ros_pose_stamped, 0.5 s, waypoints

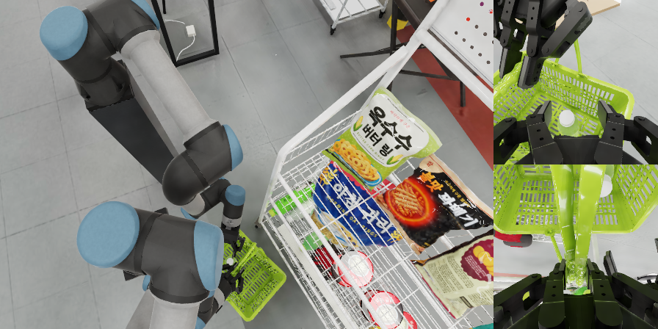R 179 -383 412, 65 35 -68, -45 89 2, 21. L 154 -305 390, -40 -60 -69, -81 58 -3, 56. Camera 210 -397 1634, 12 32 -94, 93 -36 0
right_pose: {position: {x: 0.1786, y: -0.3829, z: 0.4124}, orientation: {x: -0.208, y: 0.891, z: 0.105, w: 0.389}}
right_gripper: {position: 0.0209}
left_pose: {position: {x: 0.1539, y: -0.3052, z: 0.3898}, orientation: {x: 0.415, y: -0.821, z: 0.192, w: 0.342}}
left_gripper: {position: 0.0557}

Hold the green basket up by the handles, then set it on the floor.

right_pose: {position: {x: 0.1786, y: -0.3830, z: 0.4124}, orientation: {x: -0.208, y: 0.891, z: 0.104, w: 0.389}}
right_gripper: {position: 0.0004}
left_pose: {position: {x: 0.1547, y: -0.3021, z: 0.4018}, orientation: {x: 0.412, y: -0.823, z: 0.193, w: 0.341}}
left_gripper: {position: 0.0556}
